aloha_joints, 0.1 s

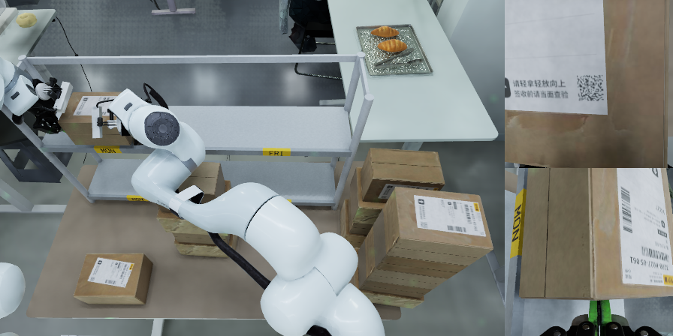R joints 29 27 20 -68 -20 148 -47, 636 184 432, 61 54 -58, 70 -4 71, 0. L joints -43 12 55 -71 -23 92 102, 645 377 430, 24 -19 -95, -97 4 -26, 57. Camera -7 -210 1118, 56 6 -82, 2 -100 -6
[-0.756, 0.208, 0.966, -1.241, -0.406, 1.604, 1.789, 0.69, 0.508, 0.470, 0.343, -1.191, -0.346, 2.575, -0.828, 0.00]

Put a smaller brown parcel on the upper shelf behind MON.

[-0.676, 0.298, 0.945, -1.158, -0.504, 1.573, 1.818, 0.69, 0.504, 0.552, 0.358, -1.095, -0.324, 2.570, -0.880, 0.00]
